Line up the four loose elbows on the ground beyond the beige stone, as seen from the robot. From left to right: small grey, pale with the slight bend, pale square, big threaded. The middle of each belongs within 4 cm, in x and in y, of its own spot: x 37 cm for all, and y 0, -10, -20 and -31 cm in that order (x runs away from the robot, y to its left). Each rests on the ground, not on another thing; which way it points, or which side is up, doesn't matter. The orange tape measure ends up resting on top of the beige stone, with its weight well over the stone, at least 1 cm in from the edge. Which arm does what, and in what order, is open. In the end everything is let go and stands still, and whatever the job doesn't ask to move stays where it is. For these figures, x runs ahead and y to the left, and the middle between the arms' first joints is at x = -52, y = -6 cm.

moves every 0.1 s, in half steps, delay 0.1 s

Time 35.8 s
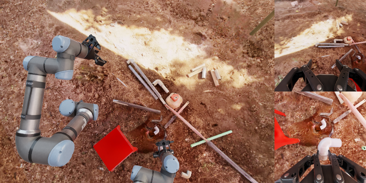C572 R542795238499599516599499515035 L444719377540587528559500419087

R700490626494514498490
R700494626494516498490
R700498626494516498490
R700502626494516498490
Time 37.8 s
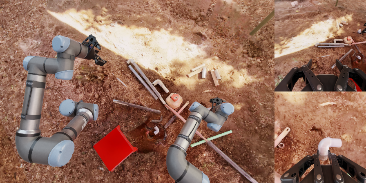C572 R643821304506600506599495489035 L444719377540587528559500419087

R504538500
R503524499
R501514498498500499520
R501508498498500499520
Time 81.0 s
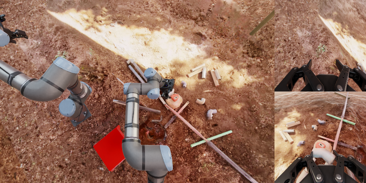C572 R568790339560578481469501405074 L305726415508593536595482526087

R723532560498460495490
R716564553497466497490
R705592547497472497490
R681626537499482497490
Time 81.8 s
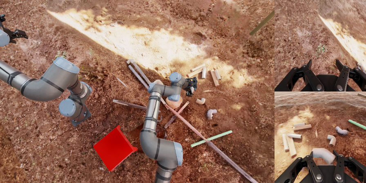C572 R614809350564577495492500400074 L305726415508593536595482526087

R543606500
R526580500
R518562498
R509542499
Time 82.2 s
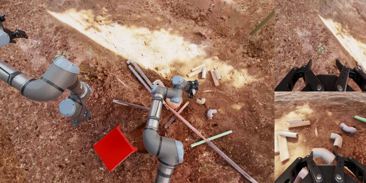C572 R620822350564577495492500400074 L305726415508593536595482526087

R507528498
R503518499500500500514
R500512500500500500514
R500508500500500500514
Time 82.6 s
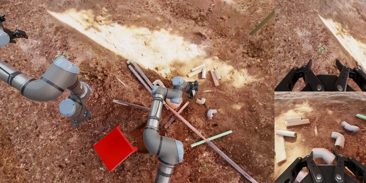C572 R621825350564577495492500400074 L305726415508593536595482526087

R500508500500500500514
R498508499500500500513
R498506499
hold
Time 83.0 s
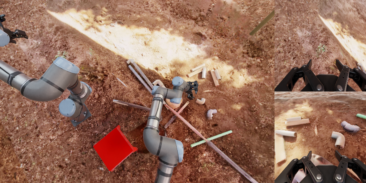C572 R621826351564577495492500400087 L305726415508593536595482526087

hold
hold
hold
hold
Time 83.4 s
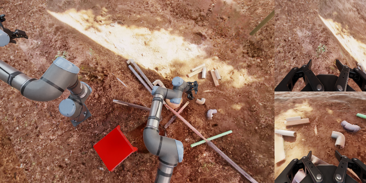C572 R621826350564577495492500400087 L305726415508593536595482526087

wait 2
R499480502
R497462501
R491436501
R485412500501500503500
R467390498501496509500
R451376494502492518500
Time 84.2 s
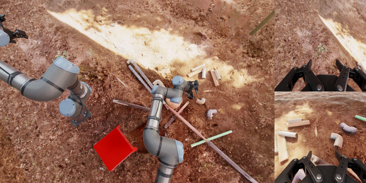C572 R620821350564577495492500400087 L305726415508593536595482526087

R437364490500488526500
R427356488501484530500
R433372489502486527500
R442392490502488522500
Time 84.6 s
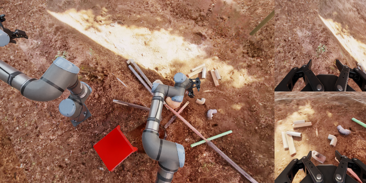C572 R615808350558581497496499400087 L305726415508593536595482526087

R460424493501492513500
R476452495501496509500
R486472497
R494484498
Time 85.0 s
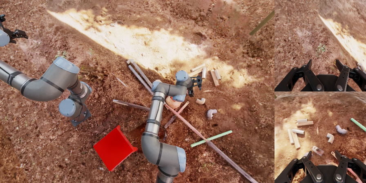C572 R608796348551586500500500400087 L305726415508593536595482526087

R498488499
R500490500
R499492502
R502494501
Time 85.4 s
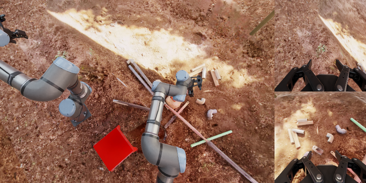C572 R607795348550587500500499400087 L305726415508593536595482526087

hold
hold
hold
hold
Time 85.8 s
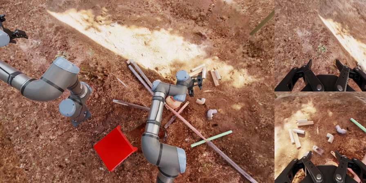C572 R607794348550587500501500400087 L305726415508593536595482526087

hold
hold
hold
hold
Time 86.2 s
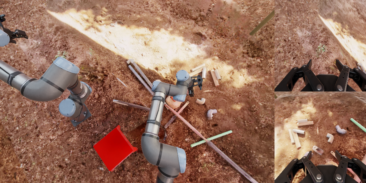C572 R608794348550587500501500400087 L305726415508593536595482526087

hold
hold
hold
hold
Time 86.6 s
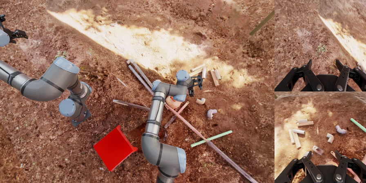C572 R608794348550587500501500400087 L305726415508593536595482526087

hold
hold
hold
hold
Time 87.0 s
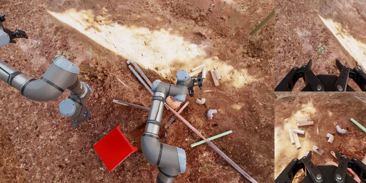C572 R608794348550587500501500400087 L305726415508593536595482526087

done
